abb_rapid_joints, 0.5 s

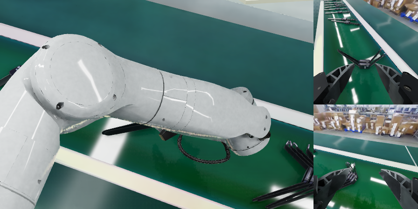R joints -91 -83 117 -119 -27 52 61, 466 -296 153, 80 22 -56, 26 -96 -1, 79. L joints -2 -86 38 -71 -165 -50 84, 500 146 74, 30 63 -72, 91 -42 1, 52. Camera 96 15 784, 50 19 -85, 36 -93 0
T_ROB_R: MoveAbsJ [-90.7,-83.5,117.0,-119.3,-26.6,52.5,61.4], vmax, fine, tool0;
T_ROB_R: g_MoveTo 78.8;
T_ROB_L: MoveAbsJ [-2.4,-86.0,38.5,-71.0,-165.0,-49.6,84.5], vmax, fine, tool0;
T_ROB_L: g_MoveTo 52.1;

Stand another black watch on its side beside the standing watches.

T_ROB_L: MoveAbsJ [-1.6,-80.5,37.4,-66.7,-165.0,-37.9,79.9], vmax, fine, tool0;
T_ROB_L: g_MoveTo 52.7;
